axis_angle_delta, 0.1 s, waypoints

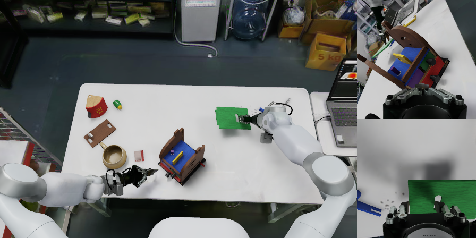R 713 -280 76, 49 24 -84, -10 97 21, 52. L 447 116 86, 42 -76 -49, -79 -3 -62, 0. Camera 48 -13 1338, 46 3 -89, 3 -100 -2

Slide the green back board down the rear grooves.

right position: -1.6 0.0 1.0; rotation: 0.64 0.20 -0.74 13.8; gripper: 1.2
left position: 0.1 0.0 0.0; rotation: -0.73 0.47 0.49 0.1
